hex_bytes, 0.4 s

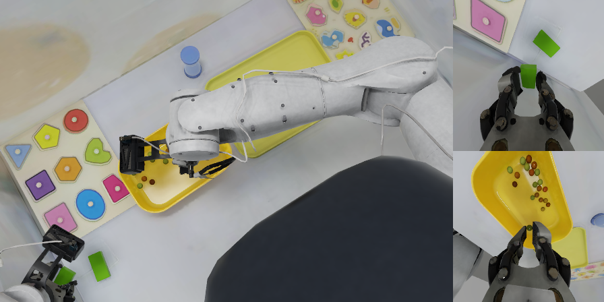R -90 926 166, -18 98 -3, -5 2 100, 11. L -329 948 -84, 1 98 18, 88 8 -48, 28. Camera 1025, 0 98 19, 100 0 0

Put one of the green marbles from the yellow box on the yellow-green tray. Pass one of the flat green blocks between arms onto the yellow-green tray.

7D28317D17F67FE7F9F287FF803804800800800DB1
